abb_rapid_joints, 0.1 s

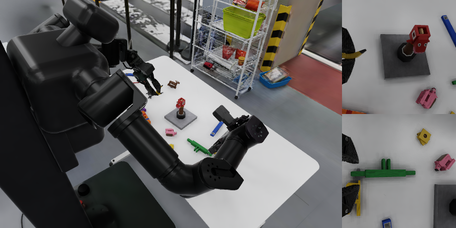R joints -29 -54 37 -88 2 3 78, 415 -257 63, -8 49 -87, 98 18 0, 34. L joints -27 56 -51 -140 -16 65 -50, 401 146 121, 38 -30 -87, -92 -9 -38, 7. Camera -163 -689 924, 45 57 -69, 79 -61 1
T_ROB_R: MoveAbsJ [-29.0,-53.5,36.7,-88.1,1.7,3.4,78.2], vmax, fine, tool0;
T_ROB_R: g_MoveTo 34.5;
T_ROB_L: MoveAbsJ [-26.9,56.1,-50.8,-140.2,-15.7,64.8,-50.1], vmax, fine, tool0;
T_ROB_L: g_MoveTo 7.4;

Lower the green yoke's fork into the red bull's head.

T_ROB_R: MoveAbsJ [-29.1,-53.4,37.0,-88.0,1.8,3.2,78.3], vmax, fine, tool0;
T_ROB_L: g_MoveTo 0.0;
